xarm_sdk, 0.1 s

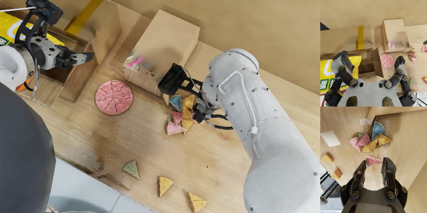R 507 -79 72, 2 18 -98, 100 -8 0, 45. L 465 253 215, 82 -10 -56, -12 -99 0, 120. Camera 154 -152 965, 33 18 -93, 48 -88 0
right.set_servo_cartesian([507.5, -78.7, 72.1, 179.9, -10.7, 85.2])
right.set_gripper_position(320)
left.set_servo_cartesian([464.7, 253.2, 215.3, 179.8, -56.1, -6.6])
left.set_gripper_position(850)

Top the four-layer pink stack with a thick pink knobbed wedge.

right.set_servo_cartesian([475.4, -91.1, 78.3, 180.4, -11.2, 91.6])
right.set_gripper_position(243)
